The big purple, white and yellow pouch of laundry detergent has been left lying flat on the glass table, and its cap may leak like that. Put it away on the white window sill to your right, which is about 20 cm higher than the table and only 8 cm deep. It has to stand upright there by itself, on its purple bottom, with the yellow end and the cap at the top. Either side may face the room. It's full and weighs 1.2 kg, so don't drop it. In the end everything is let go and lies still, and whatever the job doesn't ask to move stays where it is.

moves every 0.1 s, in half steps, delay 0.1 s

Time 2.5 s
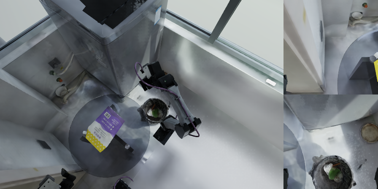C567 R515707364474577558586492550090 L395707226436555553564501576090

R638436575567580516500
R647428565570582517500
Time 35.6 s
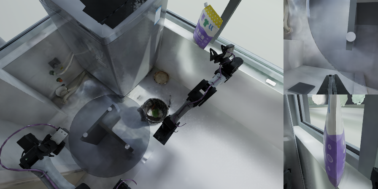C567 R625698419466494594594502534082 L387722275504588547579526445000

R506512503
R506510501
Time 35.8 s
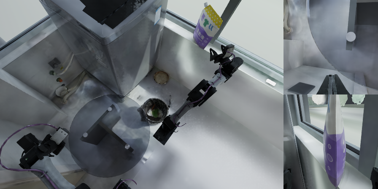C567 R625699419466494594594502534082 L387722275504588547579526445000

R504506500
hold
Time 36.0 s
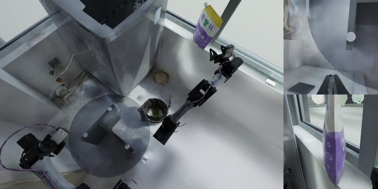C567 R625700419466494594594503534082 L387722275504588547579526445000

hold
hold
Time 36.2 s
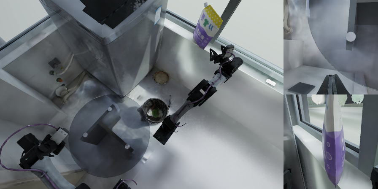C567 R626700419467494594594503534082 L387722275504588547579526445000

hold
hold
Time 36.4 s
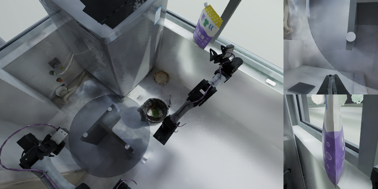C567 R626700419467494594594503533082 L387722275504588547579526445000

hold
hold
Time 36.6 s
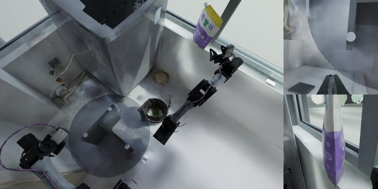C567 R626700419467494594594503533082 L387722275504588547579526445000

hold
hold
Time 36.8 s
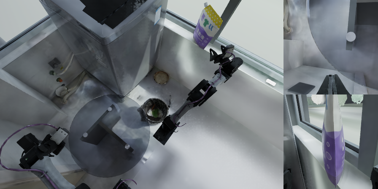C567 R626700419467494594594503533082 L387722275504588547579526445000

hold
hold
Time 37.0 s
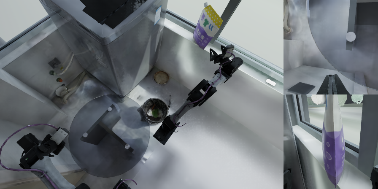C567 R626700419467494594594503533082 L387722275504588547579526445000

hold
hold
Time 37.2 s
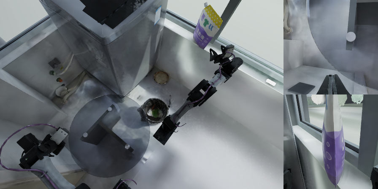C567 R626700419467494594594503533082 L387722275504588547579526445000

done
